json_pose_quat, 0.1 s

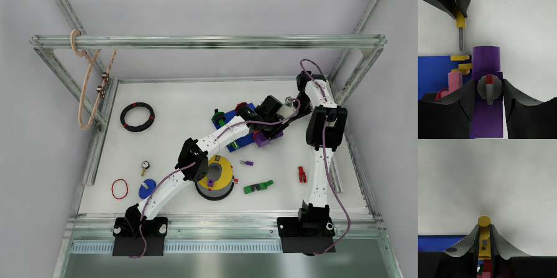R 466 -319 30, -1 3 -100, -92 -39 0, 14. L 377 -235 86, 30 -64 -71, -91 -42 -1, 34. Camera -167 16 969, 51 3 -86, -1 -100 -4
{"right": {"position": [0.466, -0.319, 0.030], "rotation": [0.010, -0.835, 0.551, 0.012], "gripper": 0.014}, "left": {"position": [0.377, -0.235, 0.086], "rotation": [0.202, 0.777, -0.501, 0.322], "gripper": 0.034}}

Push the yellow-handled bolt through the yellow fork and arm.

{"right": {"gripper": 0.000}, "left": {"position": [0.385, -0.229, 0.083], "rotation": [0.205, 0.771, -0.499, 0.338], "gripper": 0.019}}
